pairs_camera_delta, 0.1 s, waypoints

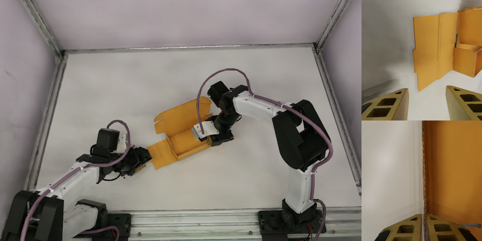R 105 77 988, -34 63 70, -41 -76 50, 1. L -120 142 959, 64 10 76, 64 -62 -46, 33. Camera 943, -3 -48 -87

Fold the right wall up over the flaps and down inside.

R: rotation rx=+0.5 ry=-0.1 rz=+0.7 grip=-1 | L: position x=+4 y=-13 z=-5 rotation rx=+2.3 ry=+1.4 rz=-0.3 grip=+1
